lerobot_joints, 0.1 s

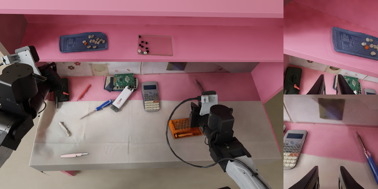R joints 11 59 33 -3 4 2, 338 -260 169, 87 9 -49, 10 -99 1, 26. L joints -18 70 73 -25 -16 -26, 383 231 349, 93 -2 -35, 10 -94 32, 16. Camera 2 -6 858, 49 -6 -87, -4 -100 5
{"right_j1.pos": 10.5, "right_j2.pos": 58.9, "right_j3.pos": 32.7, "right_j4.pos": -2.9, "right_j5.pos": 4.4, "right_j6.pos": 1.8, "right_grip.pos": 26, "left_j1.pos": -18.3, "left_j2.pos": 69.6, "left_j3.pos": 72.7, "left_j4.pos": -24.7, "left_j5.pos": -15.7, "left_j6.pos": -26.2, "left_grip.pos": 16}

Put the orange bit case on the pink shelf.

{"right_j1.pos": 4.9, "right_j2.pos": 56.4, "right_j3.pos": 27.5, "right_j4.pos": 1.7, "right_j5.pos": -4.2, "right_j6.pos": -2.5, "right_grip.pos": 28, "left_j1.pos": -18.7, "left_j2.pos": 68.0, "left_j3.pos": 72.9, "left_j4.pos": -23.5, "left_j5.pos": -16.1, "left_j6.pos": -26.6, "left_grip.pos": 17}
